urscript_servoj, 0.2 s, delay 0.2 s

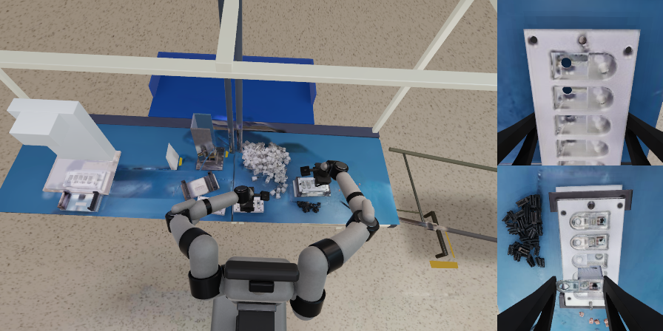R joints -54 45 -58 -67 -6 4 -70, 513 -283 112, -5 13 -99, 100 7 -4, 44. L joints -41 28 -69 -97 -8 55 -52, 405 43 26, -2 -14 -99, -100 -5 3, 76. Camera -99 39 1352, 48 1 -88, 6 -100 2
servoj([-0.9440, 0.7793, -1.0077, -1.1693, -0.1062, 0.0783, -1.2295]) # right
rq_move(131) # right
servoj([-0.7110, 0.4894, -1.1991, -1.6968, -0.1334, 0.9633, -0.8992]) # left
rq_move(40) # left

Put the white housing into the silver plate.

servoj([-0.9368, 0.7519, -0.9859, -1.1322, -0.1291, 0.0580, -1.2261]) # right
rq_move(153) # right
servoj([-0.7056, 0.4878, -1.1967, -1.6911, -0.1397, 0.9437, -0.8935]) # left
rq_move(79) # left
